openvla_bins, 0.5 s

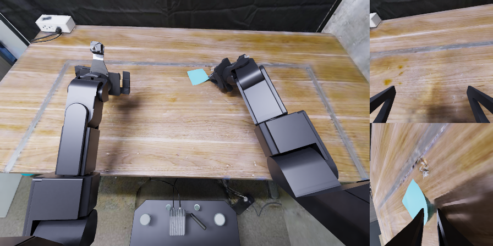R 108 -179 650, -50 -13 86, 58 69 44, 18. L -244 -156 539, -8 -49 87, 99 9 14, 99. Base. Camera 492, 2 -49 -87

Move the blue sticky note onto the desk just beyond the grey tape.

126 126 127 128 128 128 51 128 128 128 128 128 128 253 128 128 128
